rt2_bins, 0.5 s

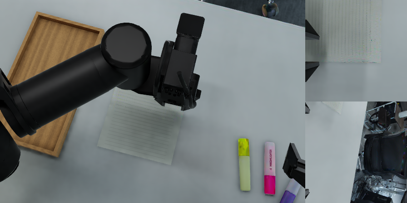R 353 -213 212, 79 16 -59, 19 -98 -2, 107. L 420 50 76, 3 -1 -100, -3 -100 1, 37. Camera 171 44 834, 30 7 -95, 21 -98 0

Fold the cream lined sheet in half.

0 128 128 128 128 128 128 0 132 116 110 128 130 128 168
